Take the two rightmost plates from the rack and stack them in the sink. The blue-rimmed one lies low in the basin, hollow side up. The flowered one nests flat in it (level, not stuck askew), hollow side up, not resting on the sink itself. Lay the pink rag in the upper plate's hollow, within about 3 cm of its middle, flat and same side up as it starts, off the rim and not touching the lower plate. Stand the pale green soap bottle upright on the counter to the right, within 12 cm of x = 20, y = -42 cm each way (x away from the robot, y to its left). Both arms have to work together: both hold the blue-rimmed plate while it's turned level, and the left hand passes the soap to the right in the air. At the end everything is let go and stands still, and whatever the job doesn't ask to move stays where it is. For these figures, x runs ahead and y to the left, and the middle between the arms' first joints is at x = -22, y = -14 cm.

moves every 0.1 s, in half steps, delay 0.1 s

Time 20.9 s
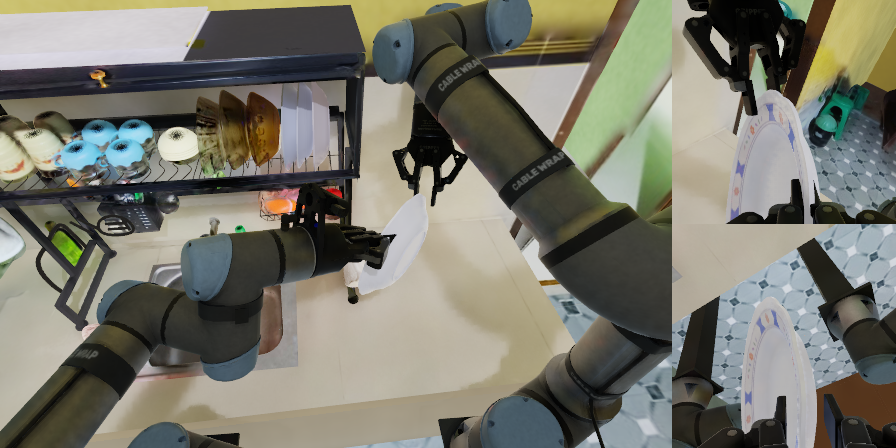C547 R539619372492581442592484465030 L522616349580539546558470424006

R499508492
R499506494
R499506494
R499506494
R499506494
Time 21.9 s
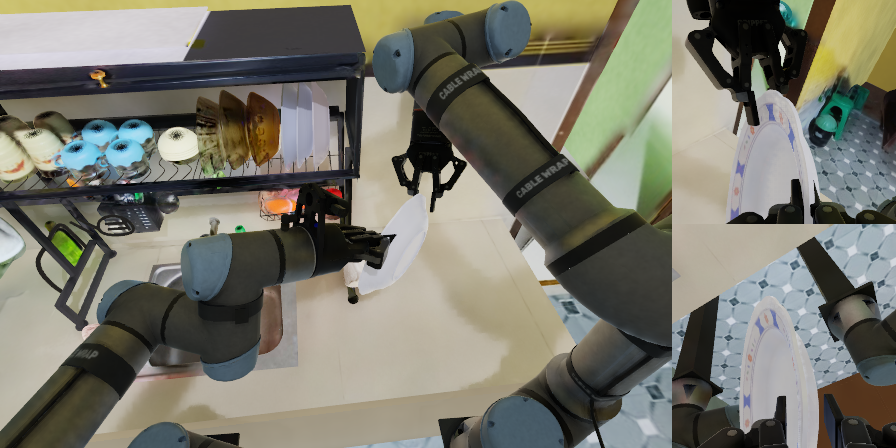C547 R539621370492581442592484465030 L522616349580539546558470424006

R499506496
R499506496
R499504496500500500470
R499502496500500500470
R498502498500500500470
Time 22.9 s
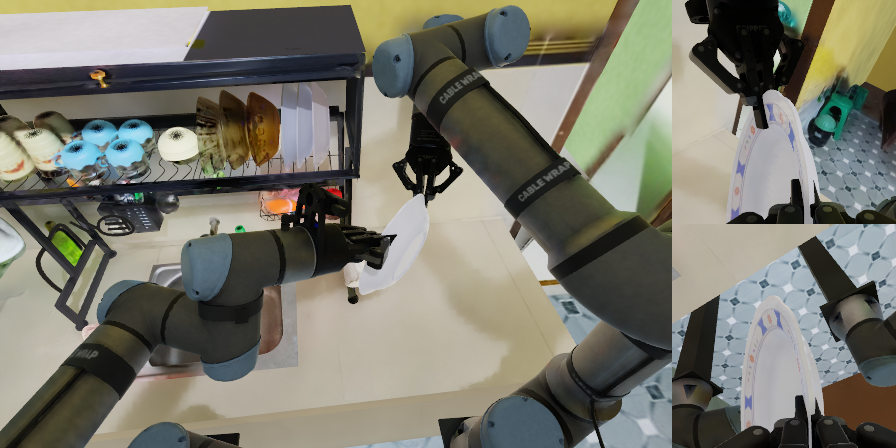C547 R538622369492581442592484465005 L522616348580539545557470424006

R502500498502500502495 L500502500501500504495
R500500496505500507495 L500502498505500507495
R501500494514500516495 L501504494514500516495
R499500492521500525495 L501506490521500525495
R500502488528502532495 L502508486528500532495
R498502486532502536495 L502508484534502536495
R498504484535502539495 L500512482535502541495
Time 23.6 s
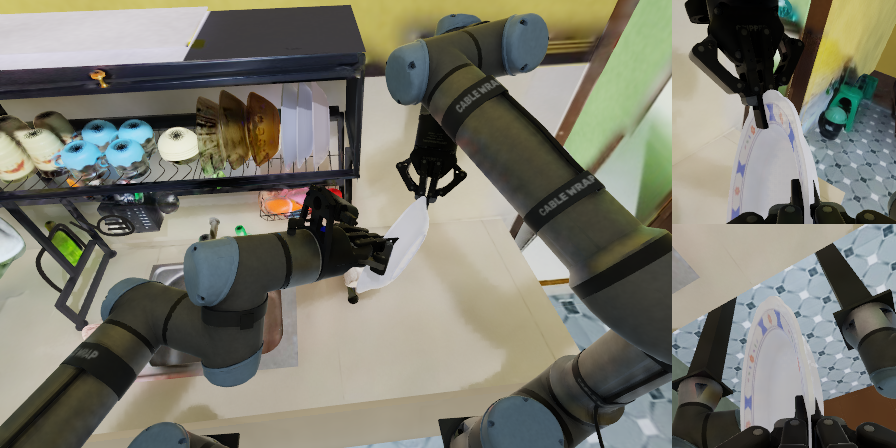C547 R538622368485585449593495464005 L523616347577542548559481422006

R498504484537502541495 L500512482537502541495
R498506484537502543495 L500516482537502543495
R498508484537502543495 L498516482539502543495
R498508484537502543495 L498518484539502543495
R498510486539502543495 L498520484539502543495
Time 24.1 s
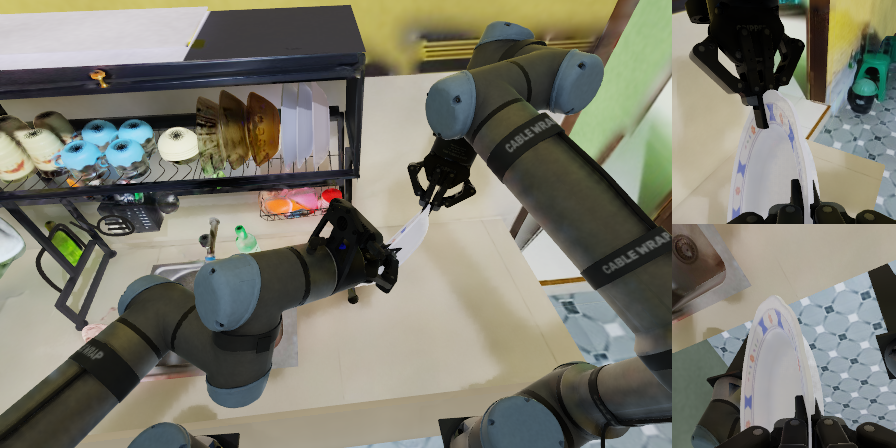C547 R538623366466587466591522465005 L523618344568548556559509420006

R496512485539504543495 L496522485539502543495
R496512485539504543495 L496524485539502543495
R496514485539504543495 L496524485539502543495
R496516485539502543495 L494526485539502543495
R494518485537502541495 L494528487539502543495
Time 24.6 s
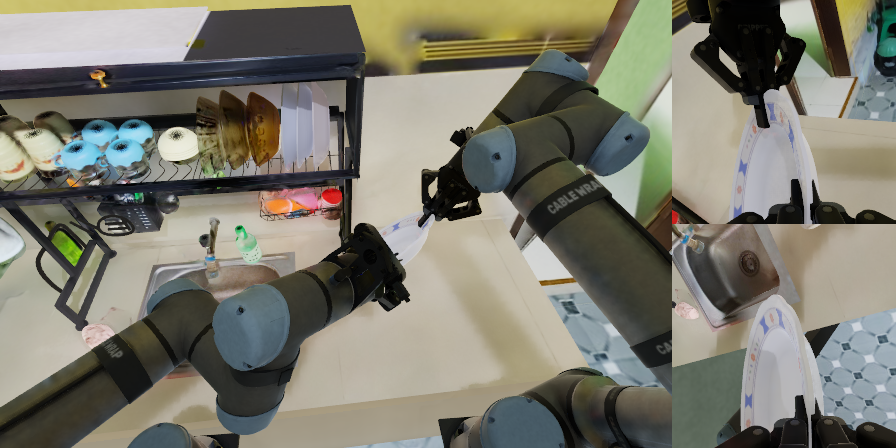C547 R537625364446582484582548470005 L523622341558550564552538424006

R494518487537502541495 L492528487539502543495
R492518487537502541495 L491530489537502541495
R491518489535502539495 L489528491535500539495
R493516491530502532495 L491524493530500532495
R493514491527502530495 L491522495527500530495
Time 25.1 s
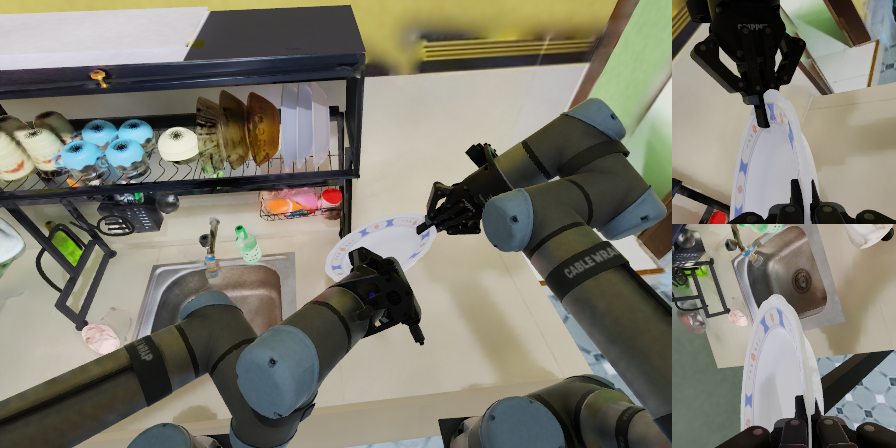C547 R536628362429571500569569481005 L522626339549548573541562433006

R493514491525500527495 L491520495525500527495
R495514493523500527495 L490520497525500525495
R495512493520500521495 L490516497520500521495
R495510493518500520495 L490516499518500518495
R495510495516500518495 L490514499516500518495
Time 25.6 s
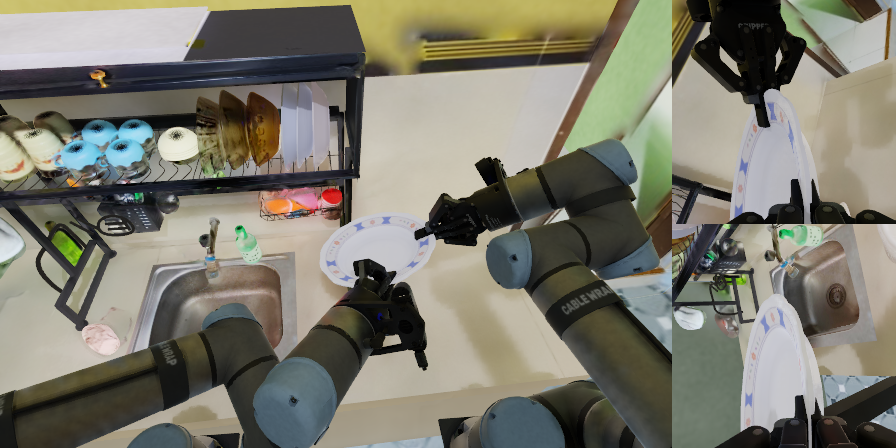C547 R535630361420559509559580490005 L522629338543544579531575441006

R495510495514500518495 L490514501516500518495
R495508495514500516495 L490512501516500516495
R494508497512500516495 L492512501514500516495
R496506498510500513495 L492510501512500514495
R496506498509500511495 L492510501511500511495
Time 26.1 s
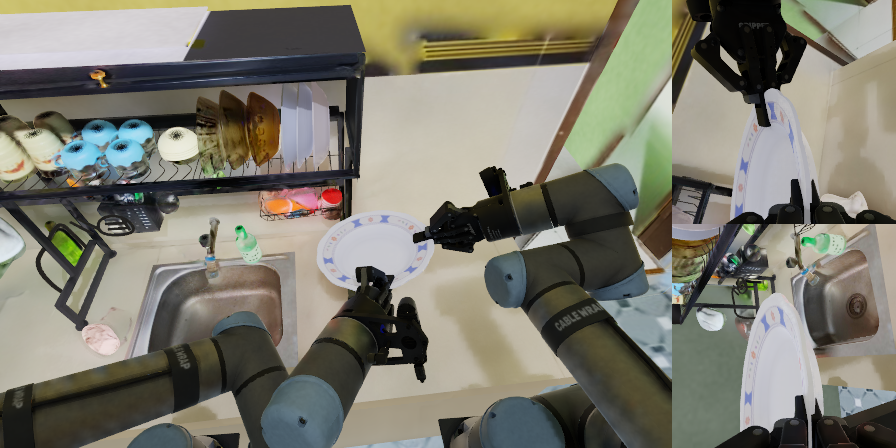C547 R534632361415552514552586497005 L521631338539542582523582447006

R496506498509500511495 L492508501511500511495
R496506498509500511495 L492508501509500509495
R496506498509500509495 L494508501509500509495
R496506498507500509495 L494508501509500509495
R496506498507500509495 L494508501509498509495
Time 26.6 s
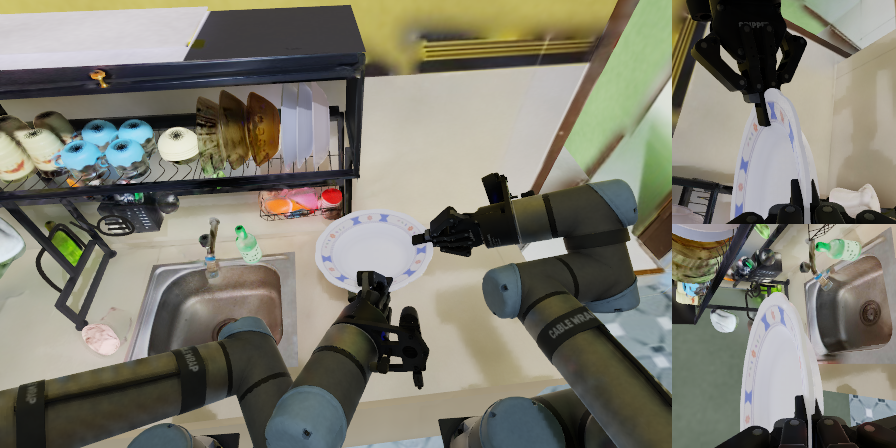C547 R534632361413546516547588500005 L520632338538540584519585451006

R496506498507500509495 L494508501509498509495
R496504498507500509495 L494508501509498509495
R496504498505500509495 L494506501507500507495
R496504498505500509495 L494506501507500507495
R496504498507500509495 L494506501507500507495
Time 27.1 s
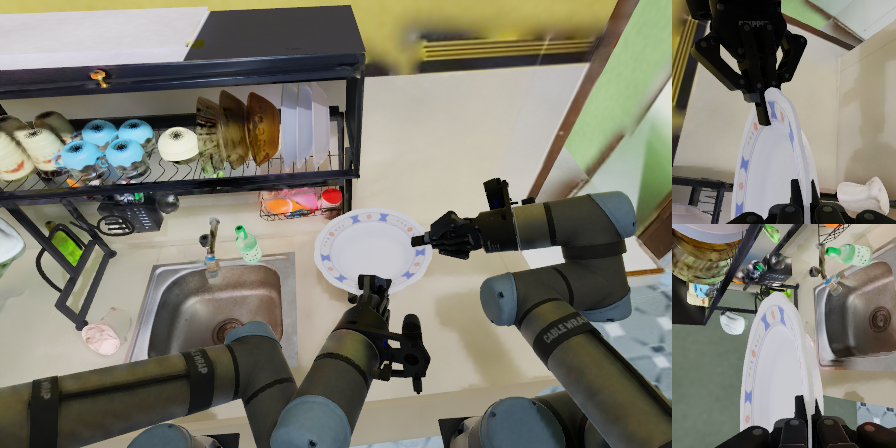C547 R534633360411542518543590504005 L520633338536538585515588455006

R496504498507500509495 L494506499507500507495
R496504500507500509495 L494506499507500507495
R496502500503500506495 L496504500505500505495
L496502500
hold
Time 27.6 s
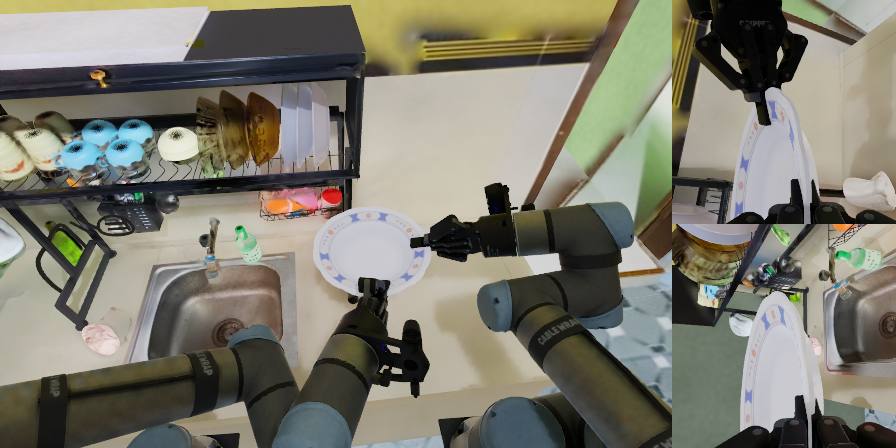C547 R533634360409537520539592507005 L519634338535536586511590458006

hold
hold
R500500500500500500540
R498500500500500500540
R502500500500500500540
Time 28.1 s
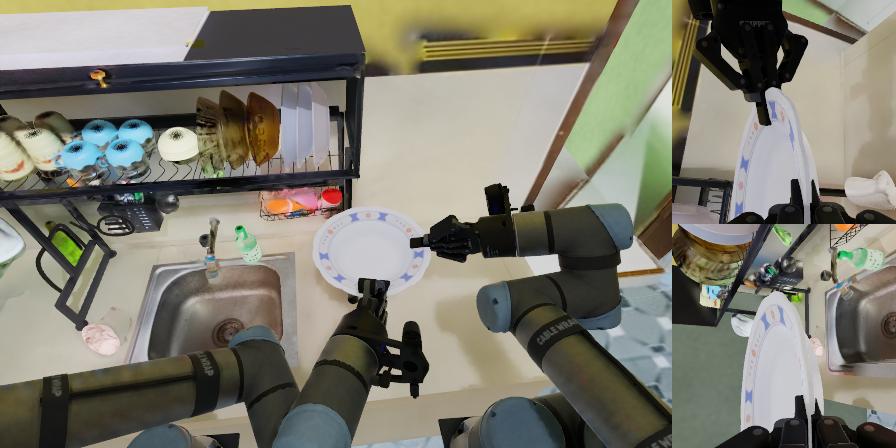C547 R533634360409537520539592507005 L519634338535536587511590458006

R504500499500500500540
R510496497500500500539
R519492496500500500525
R527488495500500500511
R533484494502500500505
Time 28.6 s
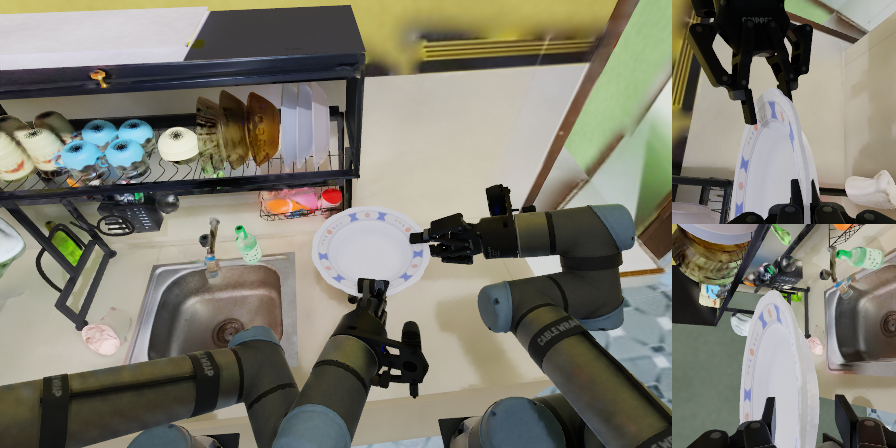C547 R534634360409537520539592507046 L519634338535535587511590459006

R527486495
R529484496
R527484495
R527484495
R527480495500500500538
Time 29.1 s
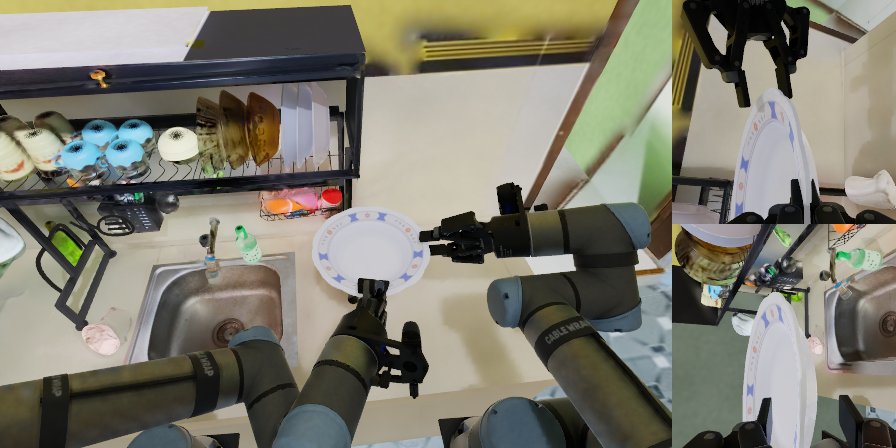C547 R538632359409537520539592507050 L519634338535536587511590459006

R529474494500500500538
R529468494500500500538
R529464494500500500538
R527462493502500500530
R525462495502500500516
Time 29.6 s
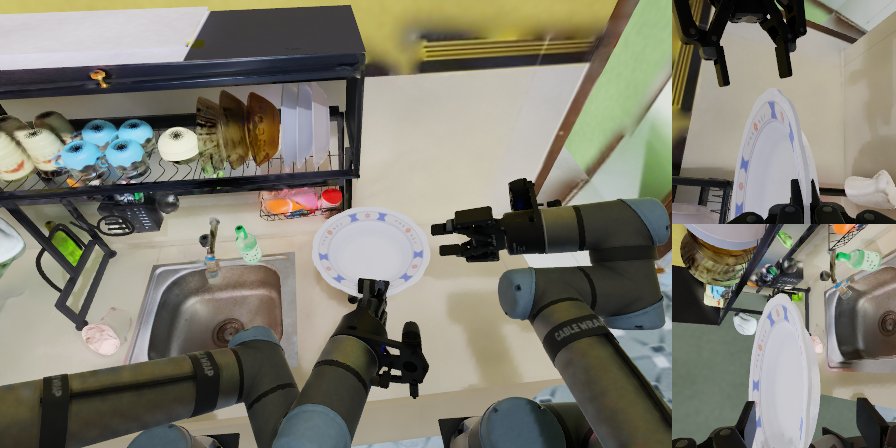C547 R542629358409537520539592507079 L519634338535536587511590458006

R521468497
R517472496
R512480498
R508486499
R504490499
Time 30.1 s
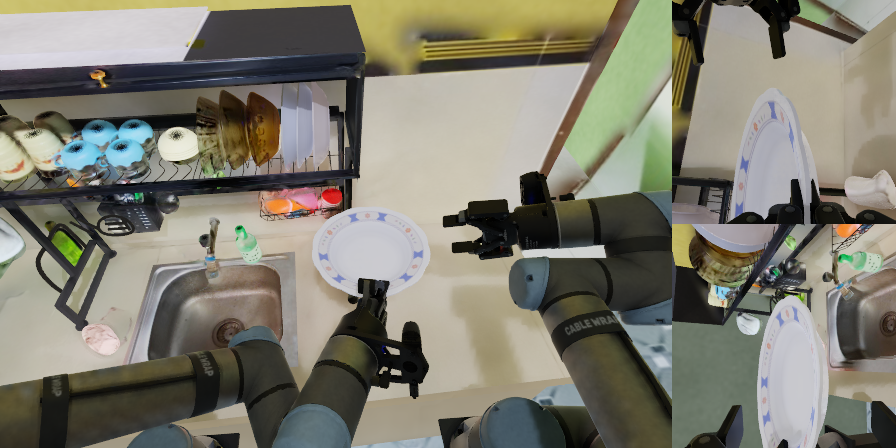C547 R545625357409537520539592507088 L519634338535536587511590458006

R502494500
R502496500
R502496500
hold
hold
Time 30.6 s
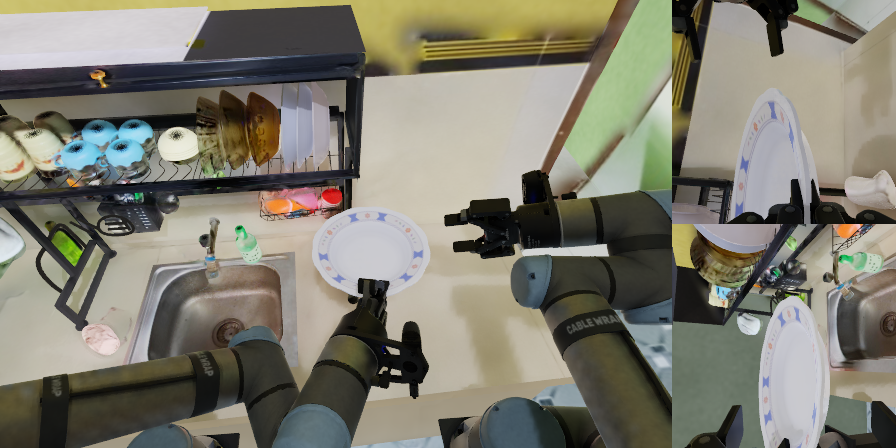C547 R546624357409537520539592507088 L519634338535536587511590458006

hold
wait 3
L500502504498498500495
L498512516496494500495
L496526534492486499495
L493544556488478500495
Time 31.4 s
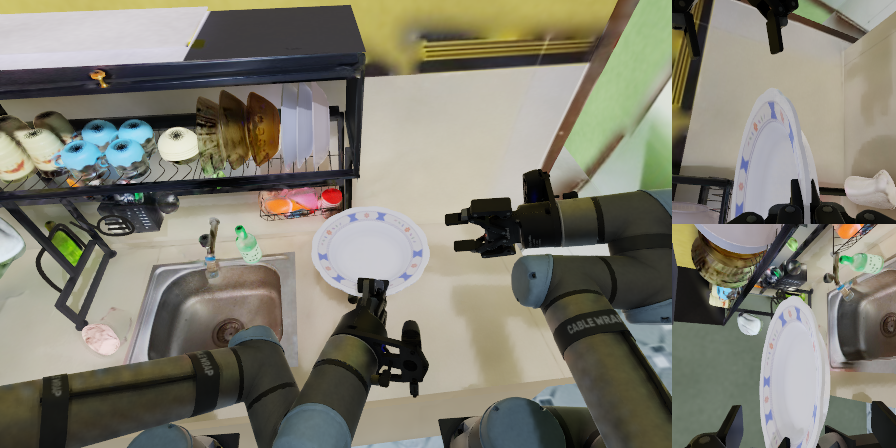C547 R546624357409537520539592508088 L518635338534536587512590458006

L486564579482468500495
L477582602478456499495
L465600623474446497495
L450618639470436496495
L434634653470426494495
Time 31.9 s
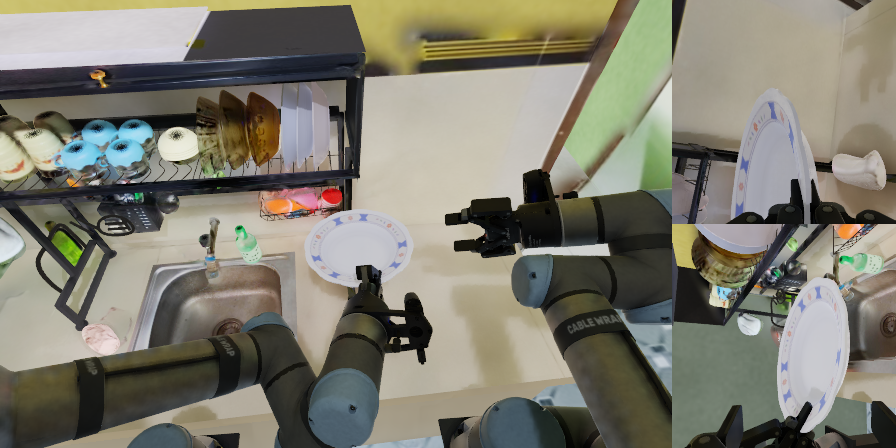C547 R546624357409537520539592508088 L517642349521543588519586453006

L415648663470418494495
L392662670472410495495
L411628630478430495495
L393636630480424496495
L373644627482418498495
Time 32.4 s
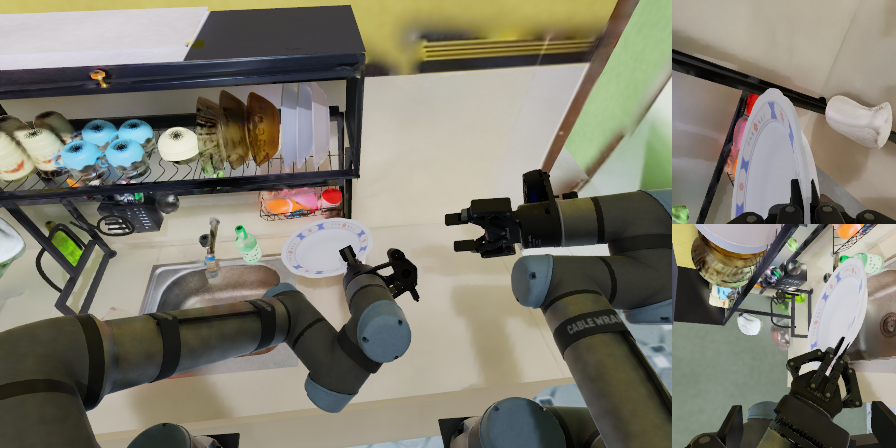C547 R546624357409537520539592508088 L504665374485556581543578454006

L344662634484408500495
L370632605488426500495
L350642600492420503495
L331650592493414505495
L305666591495406507495
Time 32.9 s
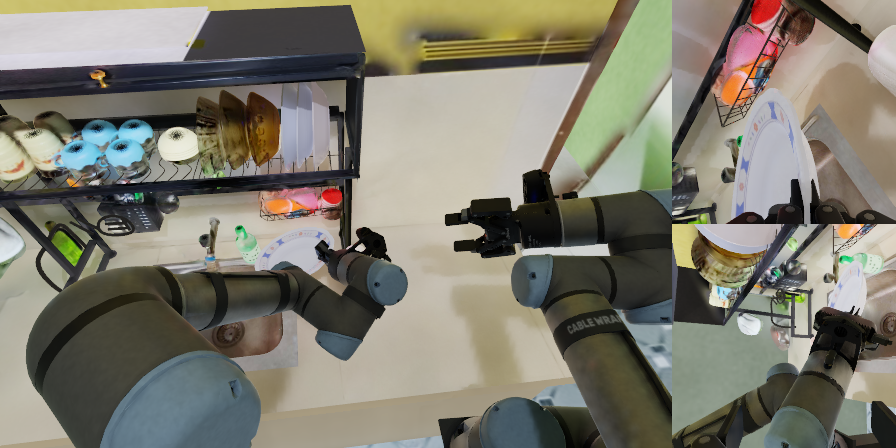C547 R546624357409537520539592508088 L484686392455562564560574470006

L340634567497424508495
L326640557499422510495
L313644545500420512495
L292656536502414516495
L332624523500432514495
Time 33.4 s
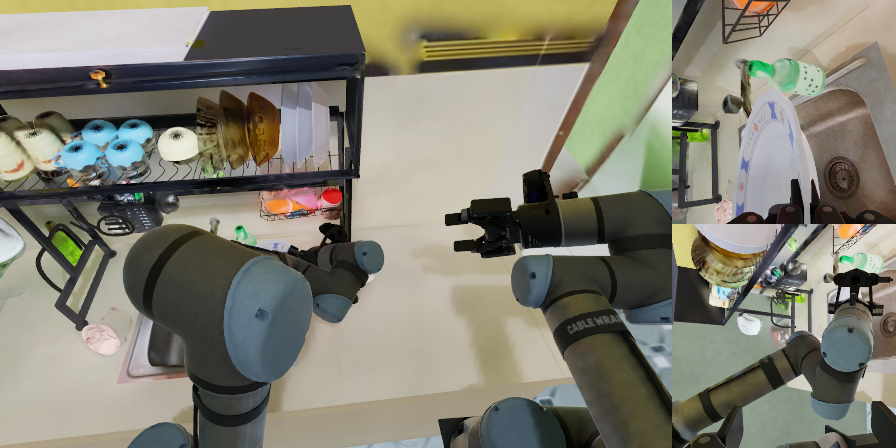C547 R546624357409537520539592508088 L458707403430561538564576497006

L325626512502432518495
L323626500501432520495
L312634489503430523495
L308638476503430525495
L313634466503434527495
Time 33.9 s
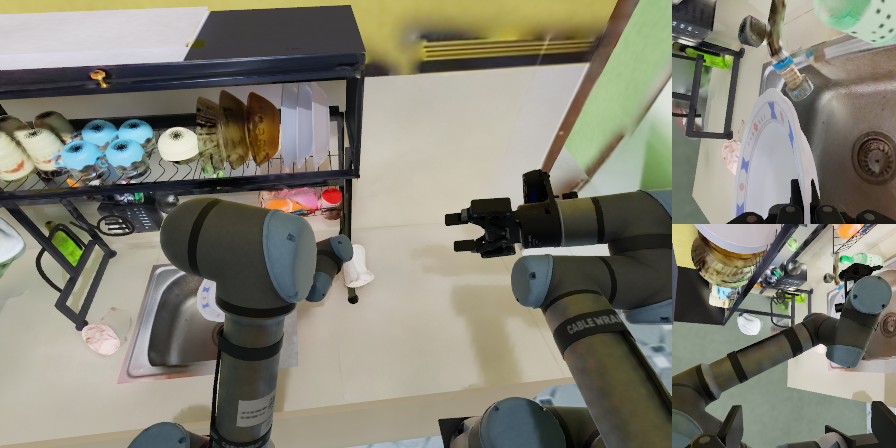C547 R546624357409537520539592508088 L430727405416553509554582521006

L326624458503440527495
L342612454503448525495
L365598453501456522495
L387584456502464518495
L412566461500472514495
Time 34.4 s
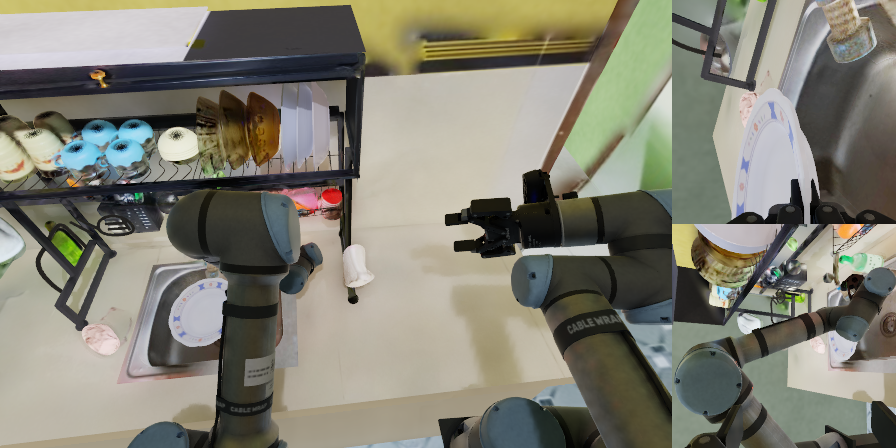C547 R546624357409537520539592508088 L405745400411542483534587537006

L437548470499480510495
L460532479499488508495
L477520487498494504495
L489512493
L495506495
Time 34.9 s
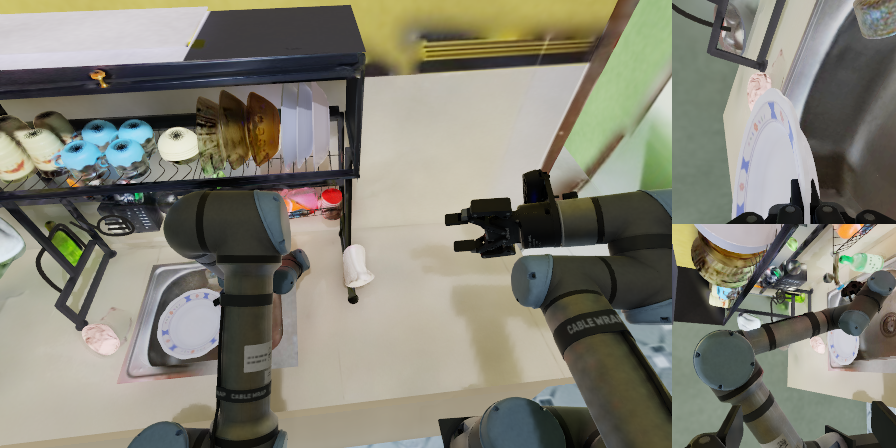C547 R546624357409537520539592508088 L396751396411537474525588540006

L499504496
L499504496
L500504496
L500502496
hold
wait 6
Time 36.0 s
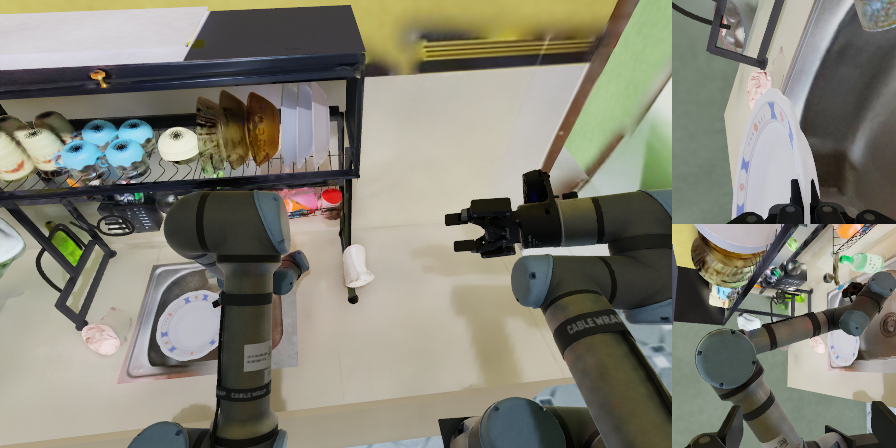C547 R546624357409537520539592508088 L395752395411537474525589539006

L500504504500502498495
L497506506499504496495
L497516510495512491495
L494526513492518487495
L492536515488524484495
L490540517486530480495
L490544517487532478495
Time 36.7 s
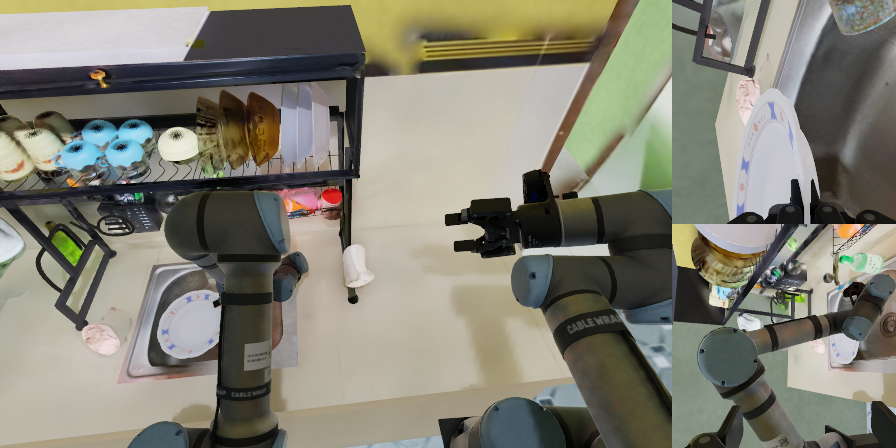C547 R546624357409537520539592508088 L395754397411540478531588535006

L490544519485534478495
L490544519485534478495
L490546519485534478495
L490546519485534478495
L490546519485534476495
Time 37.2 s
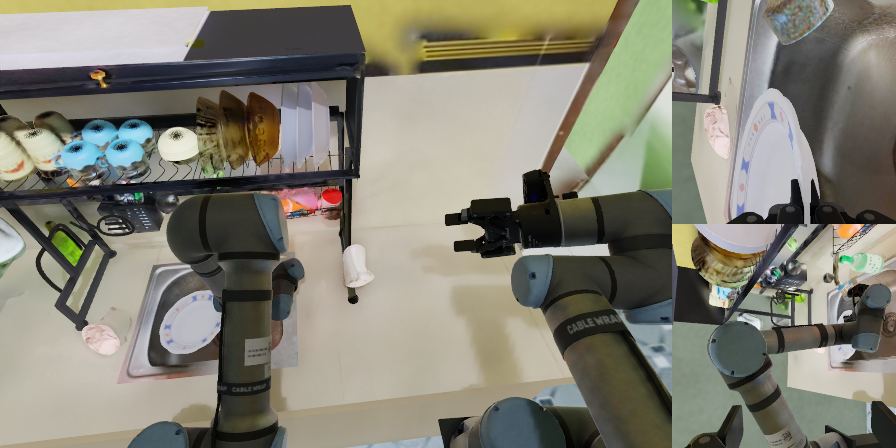C547 R546624357409537520539592508088 L393761400414550490547586520006

L490546519487532478495
L490546519489528478495
L488546515494520483495
L488546513498510486495
L489548511503502488495
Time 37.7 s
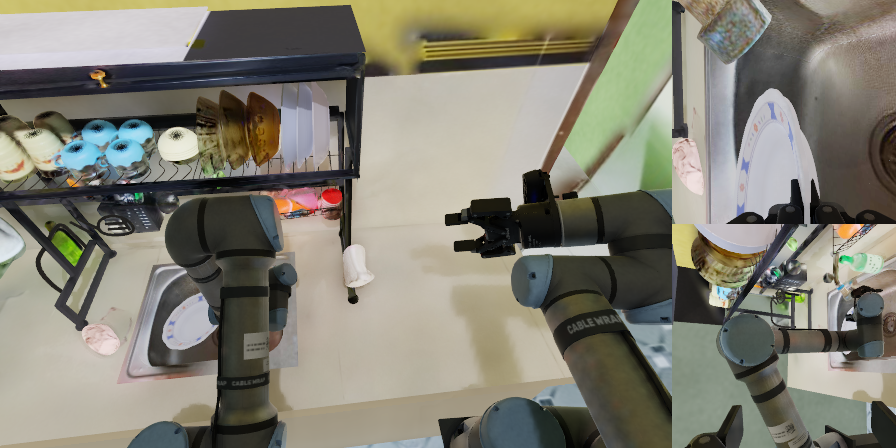C547 R546624357409537520539592508088 L392768402419559500558581507006

L487548508507496491495
L487548510511490493495
L487548508513488494495
L487548508513486494495
L487548508513486494495
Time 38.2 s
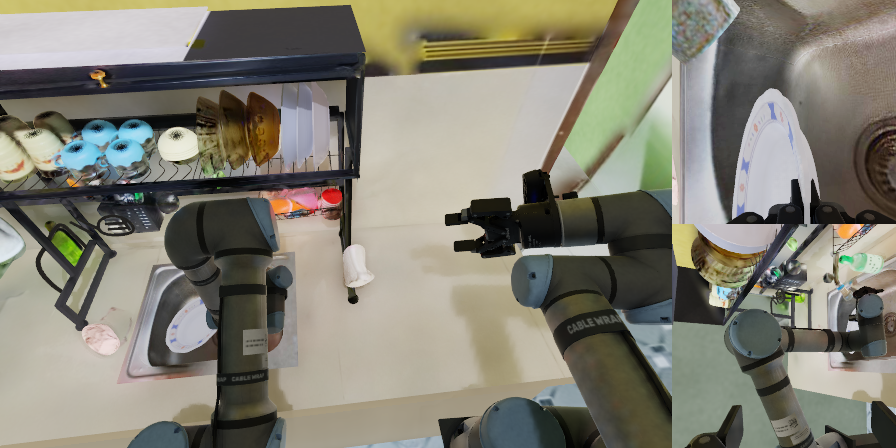C547 R546624357409537520539592508088 L390775404422562500562578511006

L487548508513486494495
L489548509513486494495
L489548509513486494495
L489550509515486494495
L487550508515486494495
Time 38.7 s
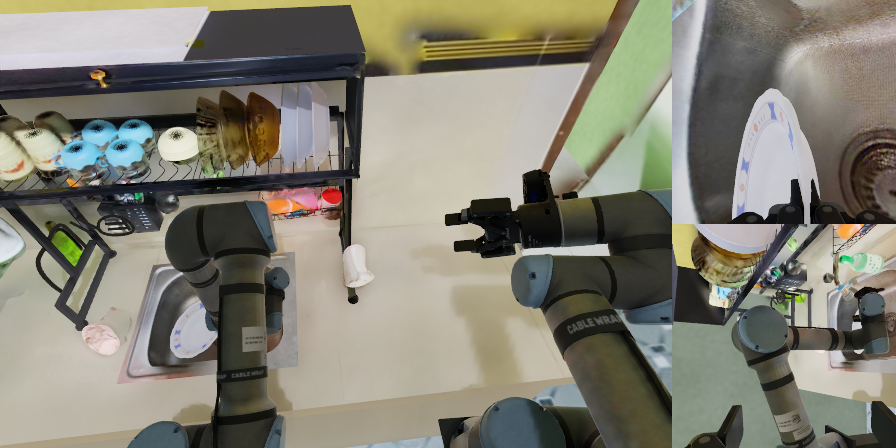C547 R546624357409537520539592508088 L389781405424565499563575519006

L487550508515486496495
L487548506513488496495
L487546506513488496495
L489540507509490495495
L489536507508492497495
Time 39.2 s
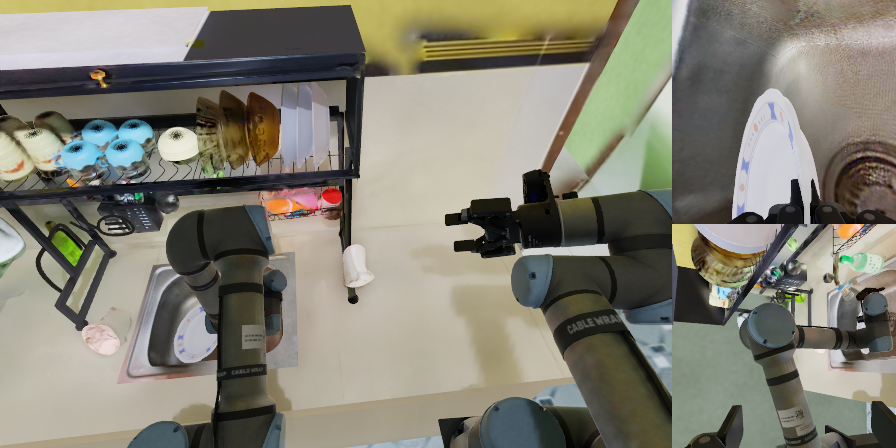C547 R546624357409537520539592508088 L387789406426567498564571529006

L491530505504494497495
L493528505
L494522503
L496518503
L498516504502500498514
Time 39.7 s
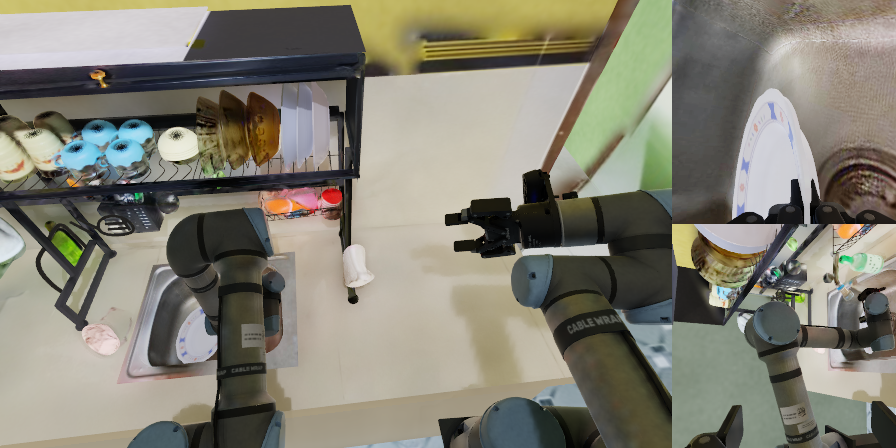C547 R546624357409537520539592508088 L386793406427568498564570533006

L500514504502500498511
L503516504502500496518
L505518505503500494518
L507524507503500492506
L509528507503500490506
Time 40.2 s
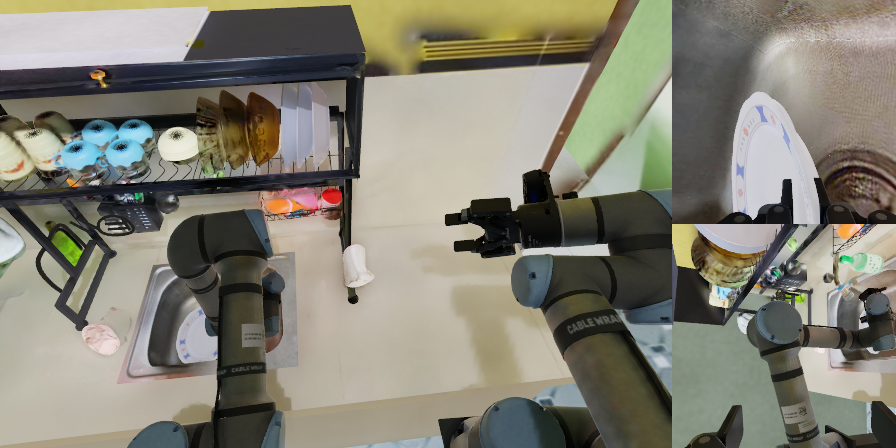C547 R546624357409537520539592508088 L386795407428569499565569533020

L511532509503500488506
L511534509504500486505
L513534510504500486511
L513536510504500486511
L515534510504500486506
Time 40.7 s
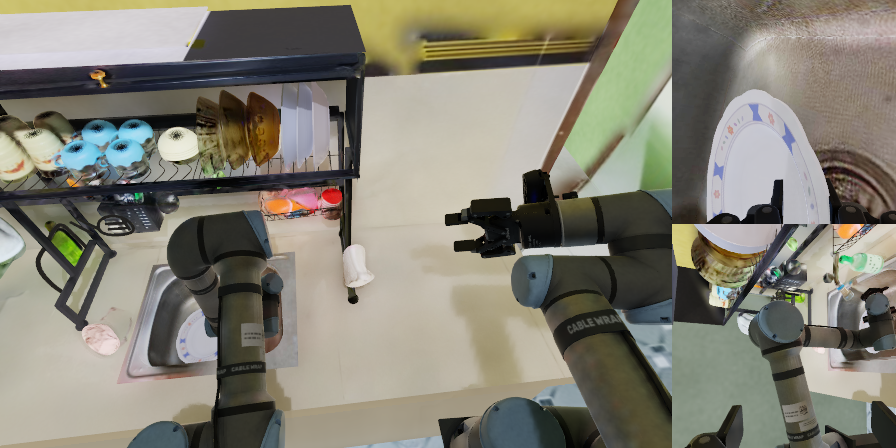C547 R546624357409537520539592508088 L388799408431573500568565534029

L515532512503500488505
L519526512503500490500
L520518515501500494500
L524510517
L528506518
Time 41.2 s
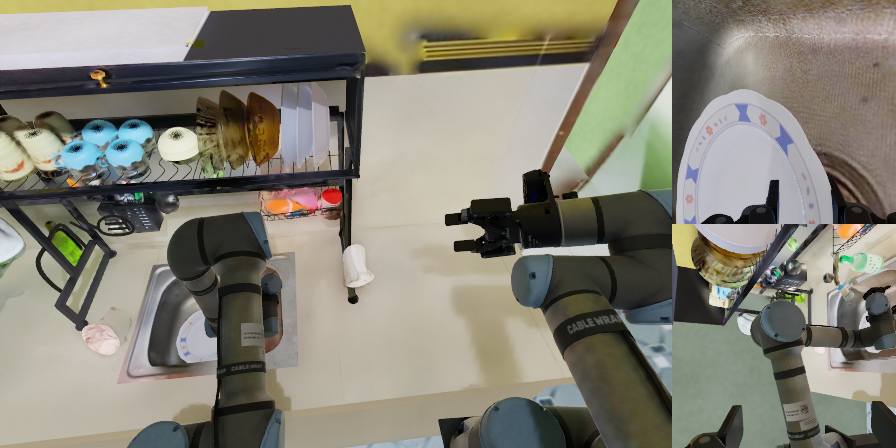C547 R546624357409537520539592508088 L390804410436577501572560535034

L530498518502498498500
L530492518
L527484511510492497500
L526476505517488496500
L523470495523482495500
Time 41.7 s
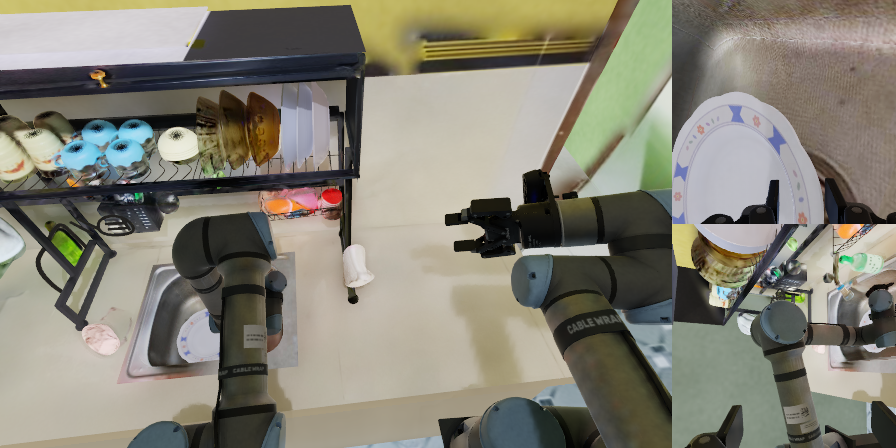C547 R546624357409537520539592508088 L394804412436577501572559536034

L520466484529480494500
L519464480531476494500
L517464478533476492500
L517464476535474492500
L517466474537472491500
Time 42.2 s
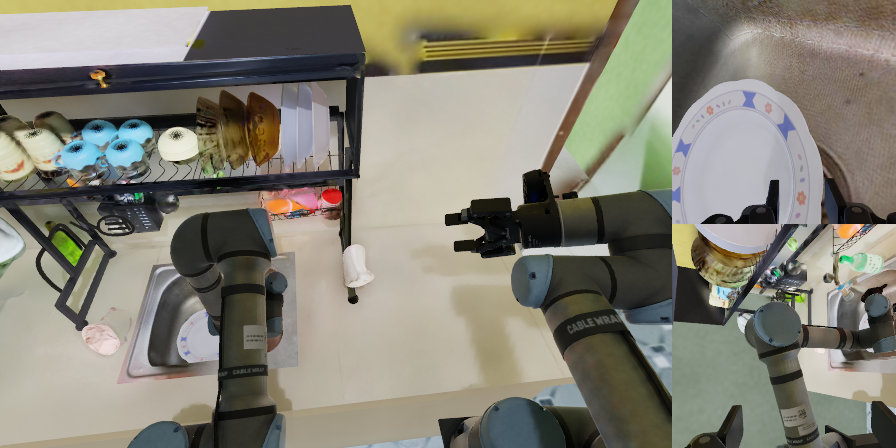C547 R546624357409537520539592508088 L397799410438578504569552550034

L518466472539470491500
L520468472541470491500
L518470472541470491500
L518470472539470491500
L517476478533474492500
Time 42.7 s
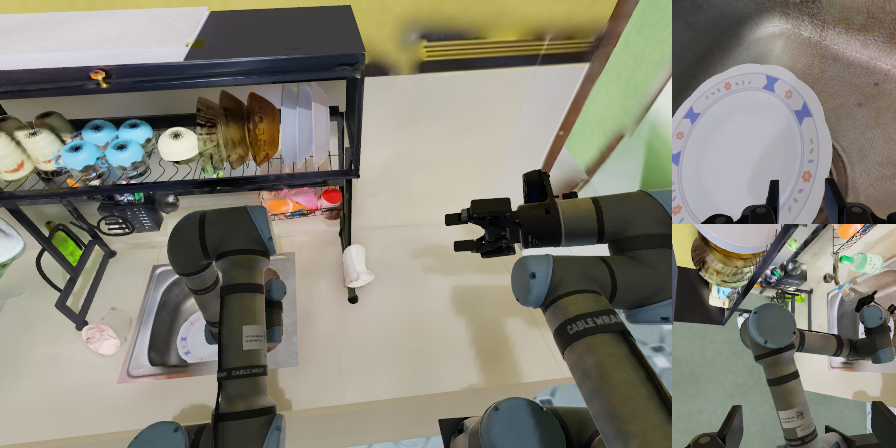C547 R546624357409537520539592508088 L399795405440579511562538568034

L514480482527480493500
L509486489519486496500
L507490495512492498500
L504494499508496499500
L502496500
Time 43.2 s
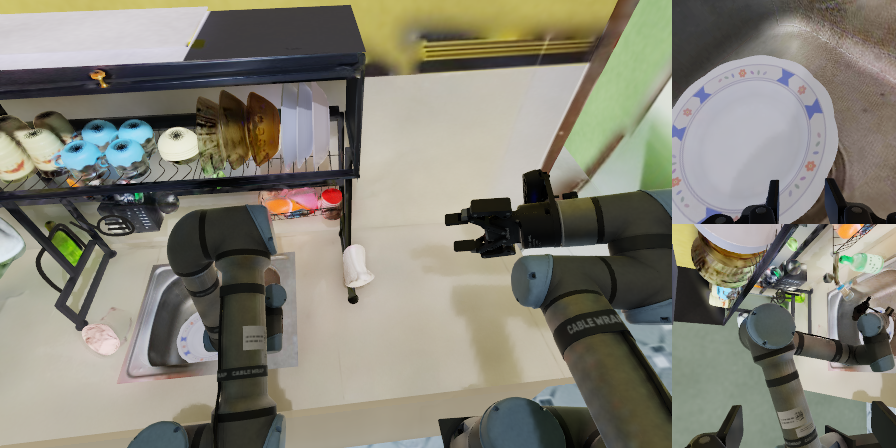C547 R546624357409537520539592508088 L401792402441579516555525580034

hold
hold
hold
hold
hold
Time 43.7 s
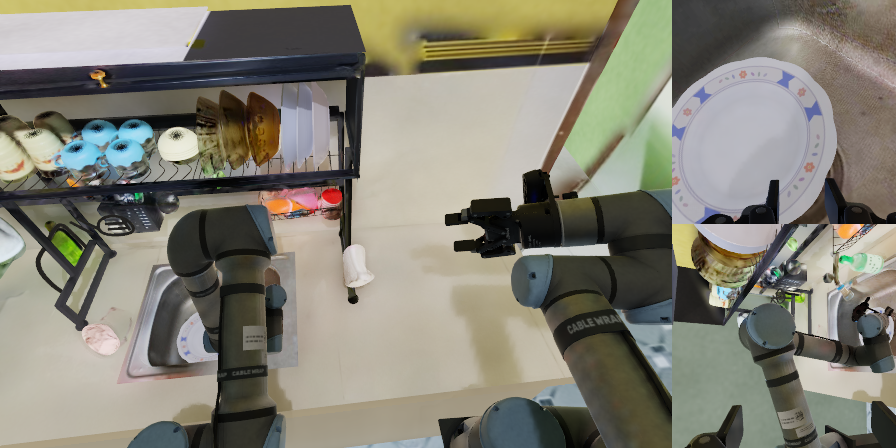C547 R546624357409537520539592508088 L402791402441579517555523581034

hold
L504494502
L512472514502504500500
L527440530504508500500
L544396548508512503500
L567352563512518503500
L588310569513522506500
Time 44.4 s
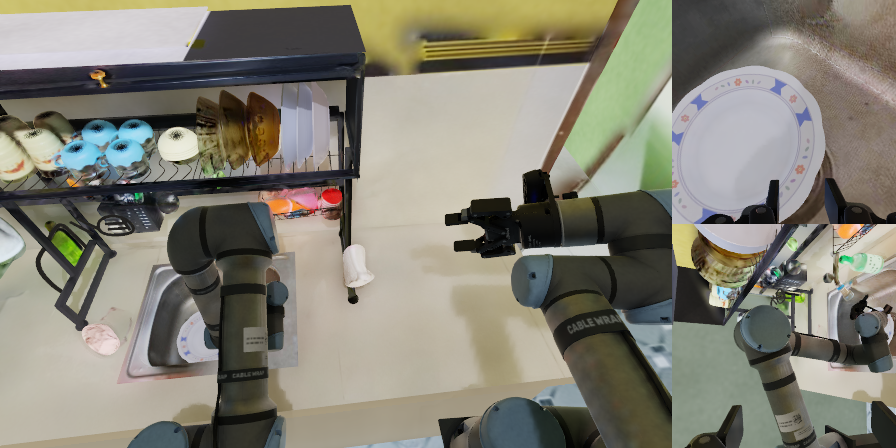C547 R546624357409537520539592508088 L405786405442579520557522579034

L608272568517526506500
L589314549514522504500
L602292539516524504500
L616272525518526504500
L595314516516522504500
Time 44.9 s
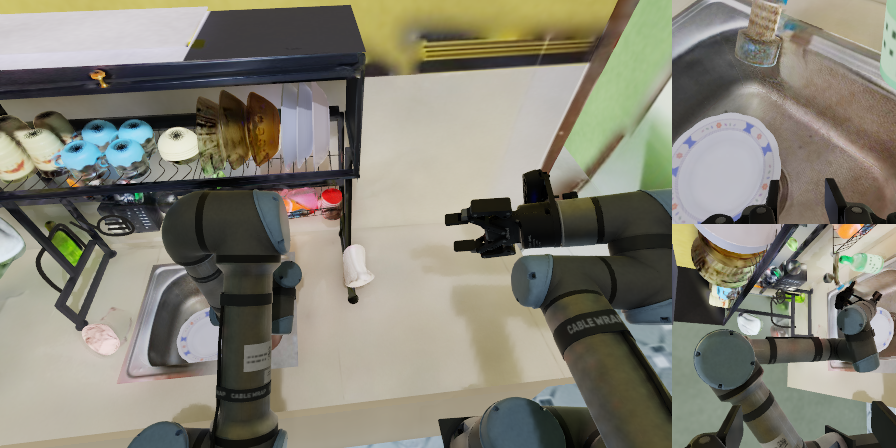C547 R546624357409537520539592508088 L419757414443576532565517574034

L609288502518524504500
L619270483520528502500
L597314480516522502500
L608294461518526502500
L610286441520528502500
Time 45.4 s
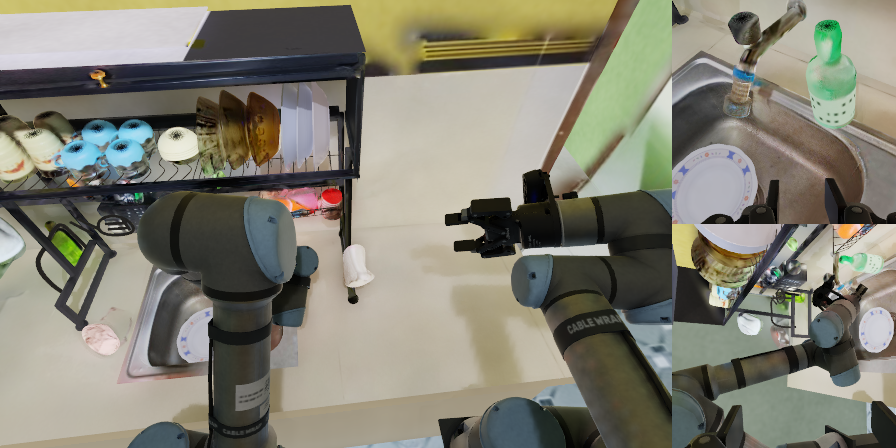C547 R546624357409537520539592508088 L434728414447572545574513567034

L615272420522530501500
L589318431518524500500
L585322416518524500500
L576332407518524500500
L573336396518526500500
